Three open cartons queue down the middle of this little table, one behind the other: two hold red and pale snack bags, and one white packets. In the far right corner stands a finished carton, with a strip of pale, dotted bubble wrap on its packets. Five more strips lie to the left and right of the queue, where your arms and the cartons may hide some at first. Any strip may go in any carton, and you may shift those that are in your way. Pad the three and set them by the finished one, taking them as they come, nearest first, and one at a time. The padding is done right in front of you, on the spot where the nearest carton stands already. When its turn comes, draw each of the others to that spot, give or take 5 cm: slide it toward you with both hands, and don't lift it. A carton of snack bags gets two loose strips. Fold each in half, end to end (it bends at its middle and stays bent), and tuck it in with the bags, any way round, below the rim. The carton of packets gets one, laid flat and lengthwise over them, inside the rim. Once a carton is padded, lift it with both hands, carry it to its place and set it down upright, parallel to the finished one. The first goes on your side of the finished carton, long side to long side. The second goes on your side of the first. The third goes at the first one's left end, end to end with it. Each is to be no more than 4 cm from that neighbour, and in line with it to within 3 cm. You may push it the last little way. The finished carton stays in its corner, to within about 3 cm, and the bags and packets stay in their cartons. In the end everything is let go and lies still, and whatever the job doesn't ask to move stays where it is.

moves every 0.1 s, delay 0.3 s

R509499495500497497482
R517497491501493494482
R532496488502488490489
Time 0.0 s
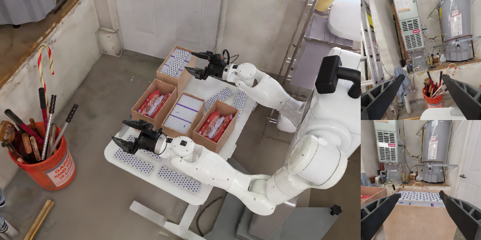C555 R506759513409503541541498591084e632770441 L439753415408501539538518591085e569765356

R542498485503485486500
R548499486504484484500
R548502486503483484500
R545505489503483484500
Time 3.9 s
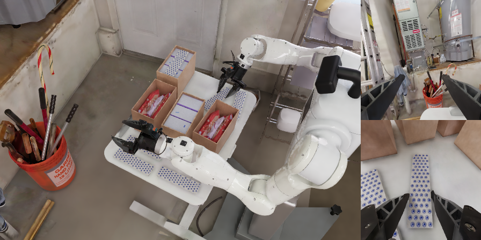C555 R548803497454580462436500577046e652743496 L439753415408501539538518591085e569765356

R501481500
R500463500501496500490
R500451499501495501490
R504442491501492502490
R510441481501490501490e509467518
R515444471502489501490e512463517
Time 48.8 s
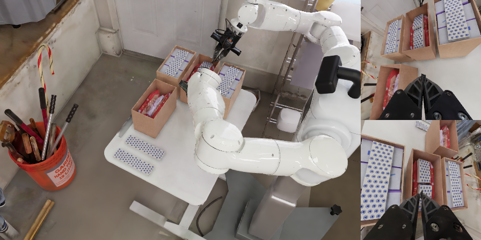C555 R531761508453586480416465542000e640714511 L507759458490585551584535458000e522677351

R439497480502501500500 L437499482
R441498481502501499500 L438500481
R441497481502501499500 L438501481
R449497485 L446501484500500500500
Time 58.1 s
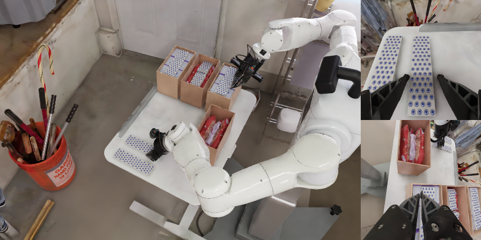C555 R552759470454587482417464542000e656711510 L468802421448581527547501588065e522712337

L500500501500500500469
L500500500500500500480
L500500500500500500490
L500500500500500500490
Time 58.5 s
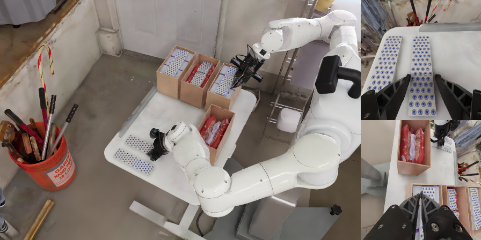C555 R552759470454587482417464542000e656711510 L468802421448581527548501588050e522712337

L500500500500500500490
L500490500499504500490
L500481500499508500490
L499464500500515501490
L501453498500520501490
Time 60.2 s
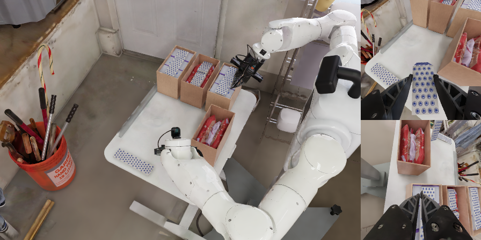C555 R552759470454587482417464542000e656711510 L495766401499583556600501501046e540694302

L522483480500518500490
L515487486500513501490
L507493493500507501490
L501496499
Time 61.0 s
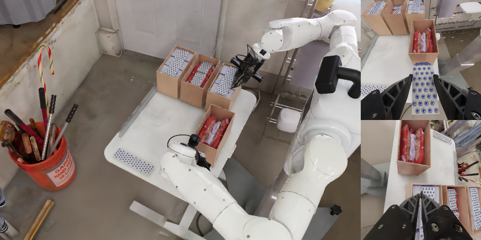C555 R552759470454587482417464542000e656711510 L511756387523583551590501456046e547693296

L505500509
L510501517
L519502529
L524503536
L527505540
L525507540
L524510539
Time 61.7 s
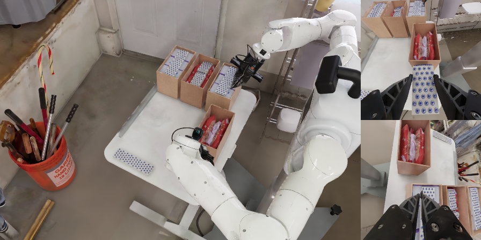C555 R552759470454587482417464542000e656711510 L515756396522583551590502457046e544692298

L524512539
L523514538
L522515536e479511528
L520516533e482515527
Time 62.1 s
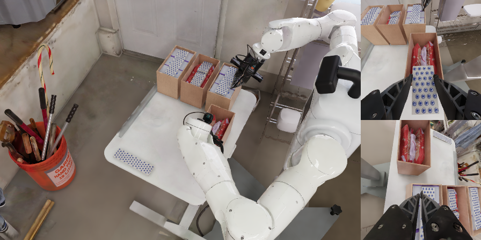C555 R552759470454587482417464542000e656711510 L524759412522583551590502457046e536691306

L520516532
L518517530
L516517530
L514517525
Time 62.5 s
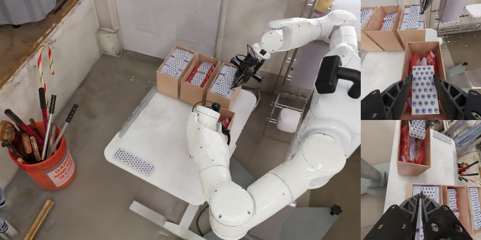C555 R552759470454587482417464542000e656711510 L531764426522583551590502457046e528694317

L512515520
L509513515
L507512513
L504508506
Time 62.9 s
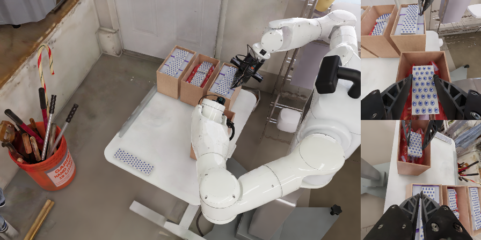C555 R552759470454587482417464542000e656711510 L537771438523583551590502456046e523698328

L502503501
hold
hold
L501501500500499500514
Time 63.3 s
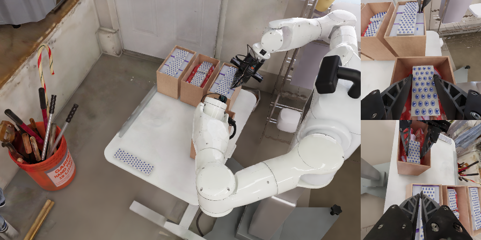C555 R552759470454587482417464542000e656711510 L539774442523583551590502456046e522701333

L501501500500499500514
L501501499500500499510
hold
hold
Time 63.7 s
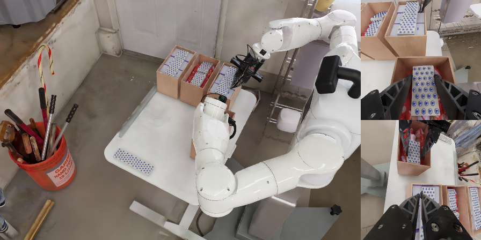C555 R552759470454587482417464542000e656711510 L539774442523583551590502457052e522701333

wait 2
L499490498
L498480497
L492464491500498501500
L487455484500496501500
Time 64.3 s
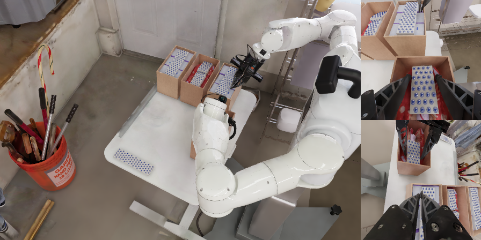C555 R552759470454587482417464542000e656711510 L539774441523583551590501457057e522700332

L471467471501487501500
L458485460502479501500
L453498452501475501500
L454499451500475500500
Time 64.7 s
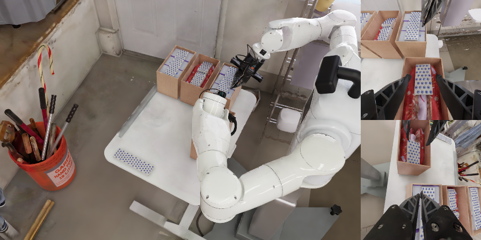C555 R552759470454587482417464542000e656711510 L535761436521583552592501462057e525696325

L454500452500475500500
L453501453501474500500
L451511462501473500500
L448520470500472500500
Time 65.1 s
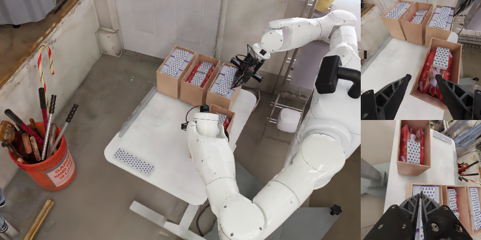C555 R552759470454587482417464542000e656711510 L516759418501583556600502495057e535696307

L448530482500472500500
L448537490500472499500
L450542495500472499500
L449542495500472499500
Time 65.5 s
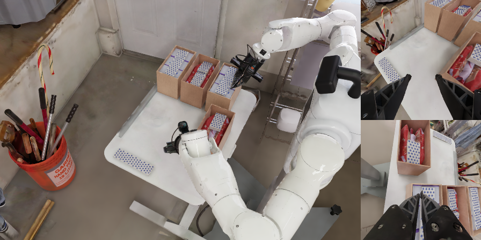C555 R552759470454587482417464542000e656711510 L492765403474581552592503540057e541698301

L454539496500474499500
L457536496500477499500e483523528
L469527498500483499500e488520522
L479520499500488500500
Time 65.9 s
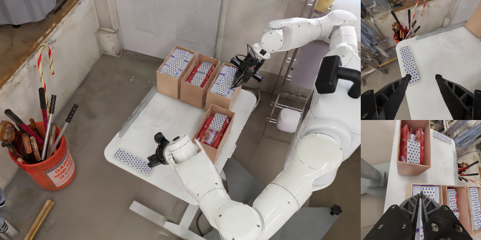C555 R552759470454587482417464542000e656711510 L473779401458581541572502569057e535702308

L490509501500494500500
L497503501
hold
hold
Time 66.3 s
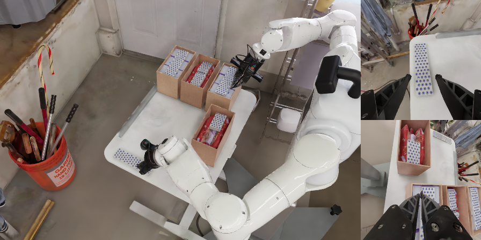C555 R552759470454587482417464542000e656711510 L461788400450581530555502583057e530708316

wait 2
L495507505500498500509
L491515509500495500509
L492523509500495500505
L494527507500497500500
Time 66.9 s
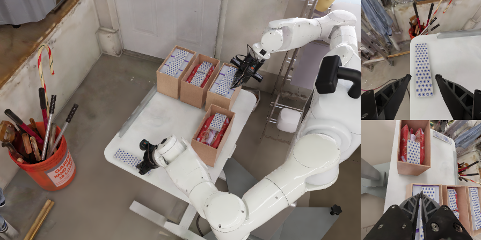C555 R552759470454587482417464542000e656711510 L460789400450581530554502584059e529709317

L497525502
L500522500
L500512499
L501506499
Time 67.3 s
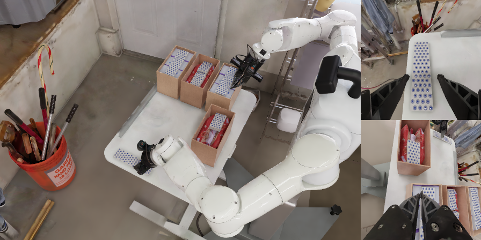C555 R552759470454587482417464542000e656711510 L457797404448581527549502587065e527713323

hold
hold
L500500500500500500469
L500501500500500500469
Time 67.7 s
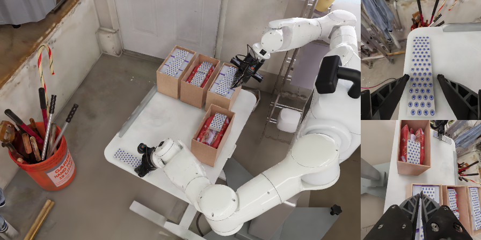C555 R552759470454587482417464542000e656711510 L457801403448581527549502587065e527715325

L500501500500500500480
L500500500500500500490
L501500499500500500490
L501500500500500500490
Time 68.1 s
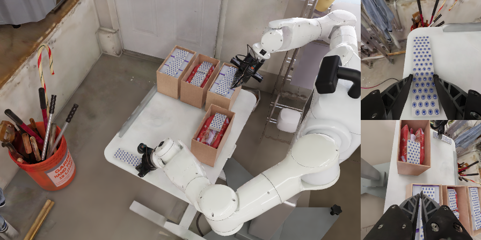C555 R552759470454587482417464542000e656711510 L457801403448581527549502587046e527715325

L500491500500504500490
L500481500500508500490
L500463499500515500490
L501451500500520500490
L509450495500523501490
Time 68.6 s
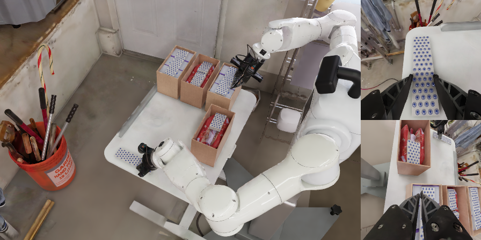C555 R552759470454587482417464542000e656711510 L458800404450582529552502585046e527713323

L520455492500526501490
L531465488500527501490
L535469486500526501490
L541475485500526500490
